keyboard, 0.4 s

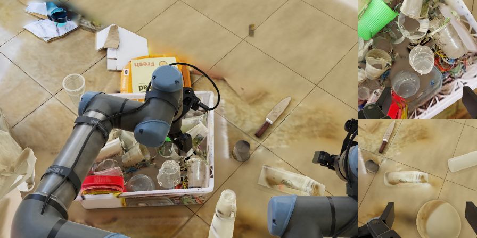R 388 1045 567, 14 88 44, 94 2 -34, 88. L -29 1241 749, 0 100 0, 78 0 -63, 88. Camera 1466, 0 83 56, 100 0 0

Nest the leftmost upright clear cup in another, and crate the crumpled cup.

esc
